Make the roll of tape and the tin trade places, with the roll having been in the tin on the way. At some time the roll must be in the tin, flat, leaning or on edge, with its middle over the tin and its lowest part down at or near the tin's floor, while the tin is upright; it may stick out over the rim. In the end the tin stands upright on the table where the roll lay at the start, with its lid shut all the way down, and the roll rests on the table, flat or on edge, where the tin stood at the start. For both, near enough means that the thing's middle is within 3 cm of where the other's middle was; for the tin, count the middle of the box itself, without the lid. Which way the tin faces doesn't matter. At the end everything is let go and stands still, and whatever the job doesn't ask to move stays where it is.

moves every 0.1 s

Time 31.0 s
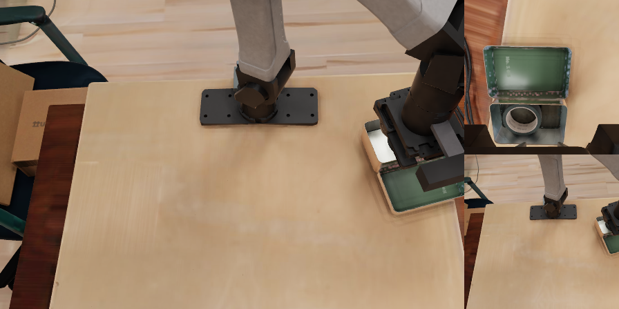C564 R546669343501600498403500475039

R498500501
R498500501
hold
hold
hold
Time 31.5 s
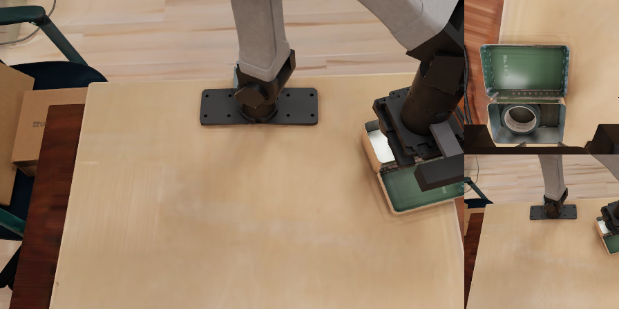C564 R545669344500600499403499476039

R501505502
R502511504
R501517505
R499521505
R493525506502501503500
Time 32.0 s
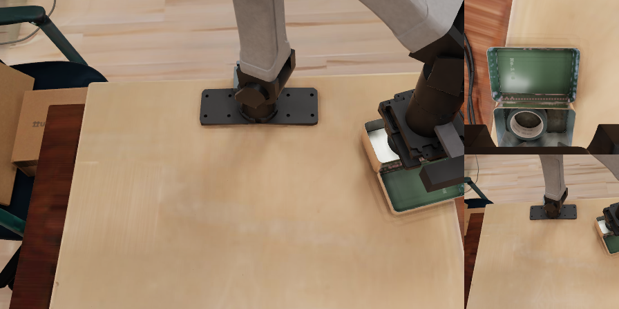C564 R548672344502600498403501475039

R492526506502500503500
R493525505
R493523505
R494522504
R495520504
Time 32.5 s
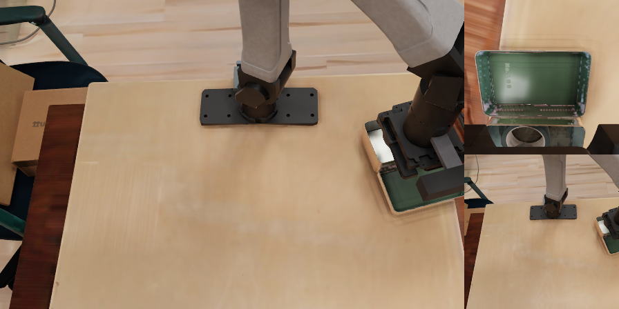C564 R549679344501600498403501476039

R494516504
R492511505
R492508505
R492508505
R492508505
R492508505
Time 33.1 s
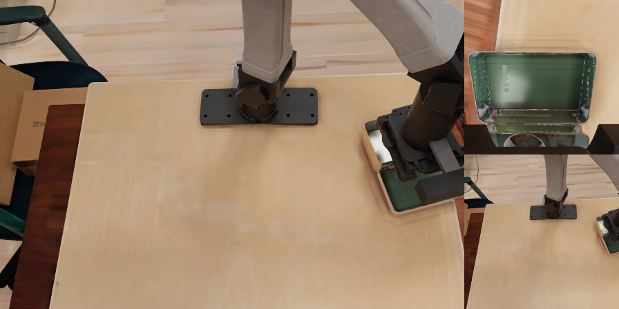C564 R548681344500600499403500476039

R494505504
R497503502
hold
hold
hold
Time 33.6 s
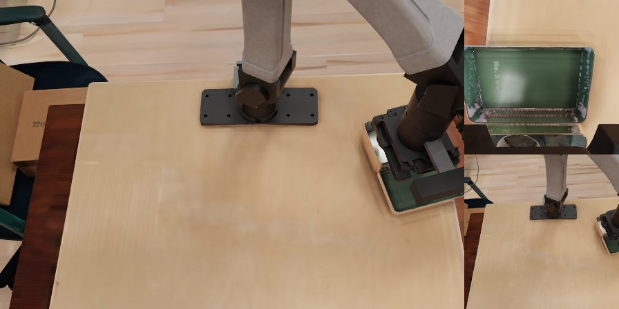C564 R547682345499600500403499475039

hold
hold
R500500500500500500462
R500500500500500500462
R500500500500500500477
R500500500500500500492
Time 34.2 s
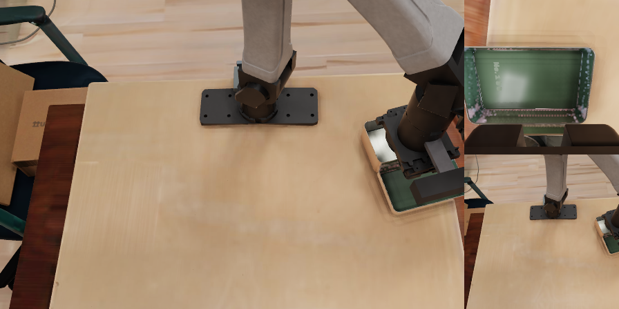C564 R547682345499600499403499475008

R500499500500500500492
R500499500500500500492
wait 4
R502495499
R504490498
R506483497
R510477496
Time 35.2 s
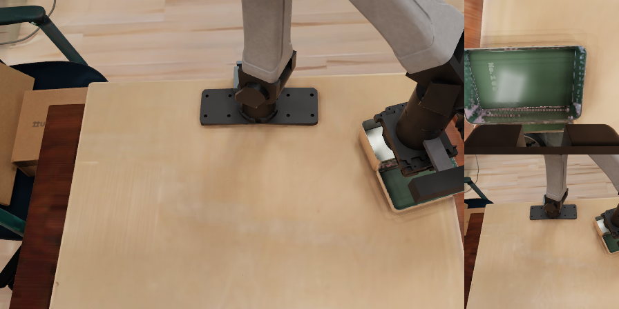C564 R546681346496600501403496475008

R514469494498500496492
R513462494498500496492
R498456487497502495492
R484452480496503494492
R468463468496504493492
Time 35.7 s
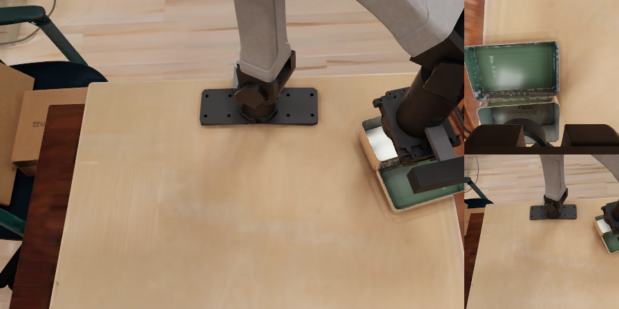C564 R541668343494600502402495479008

R461477458496503493492
R454488455497501495492
R447494459498498498492
R443497464499497499492
R441498467499496500492
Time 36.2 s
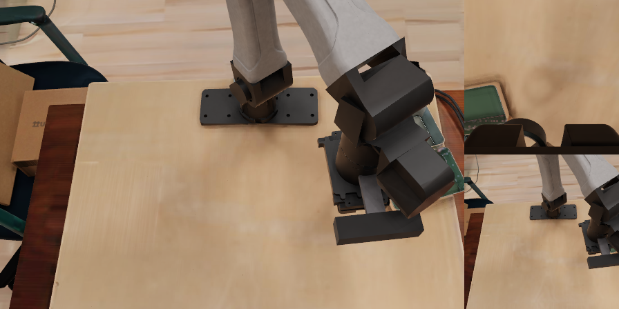C564 R522664325499600500400499492008

R439499470499496500492
R438501473499495500492
R437503476500495500492
R436504476500495499492
R436505477499496499492
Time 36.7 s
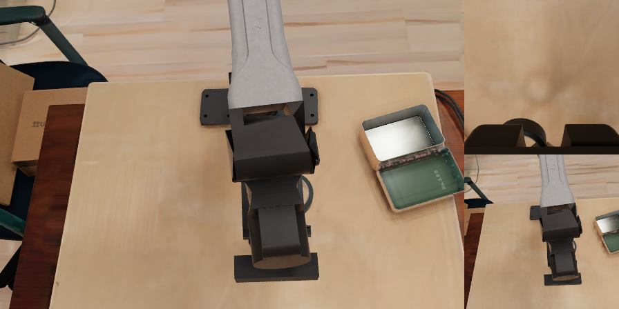C564 R496667317500600503400500499008

R435504477498496499492
R434503477496496500492
R433504478496496500492
R439509482497496500492
R446515483497496500492
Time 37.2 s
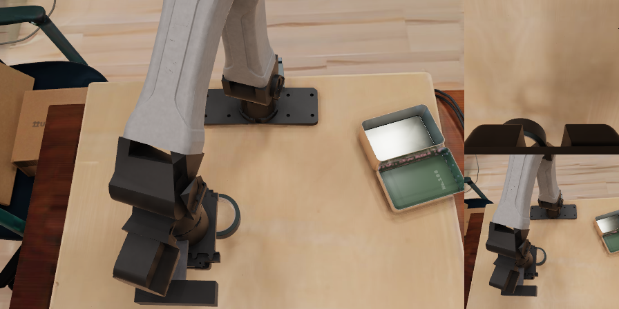C564 R471672311501600503400501504008

R461519487497496501492
R472520489497497501492
R483517492498497501492
R489518497
R494518501
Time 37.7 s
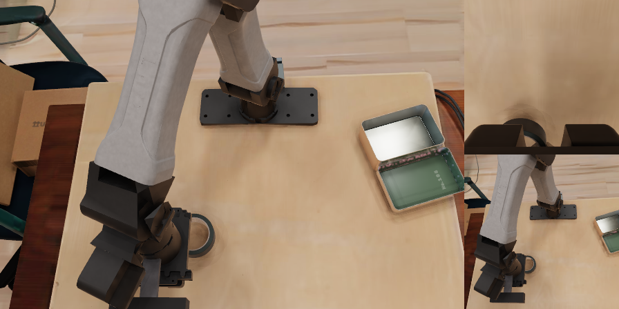C564 R463679307500600499400500502008

R496517504
R497512504
R496506503
R496503502
R496503502
R496503502
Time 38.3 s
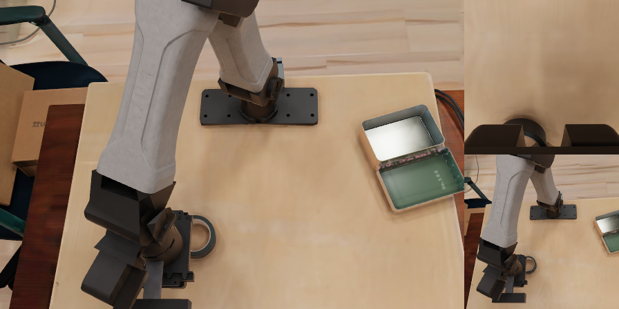C564 R463682308500600500400500502008

R496503502
R498503502
R499502501
hold
hold
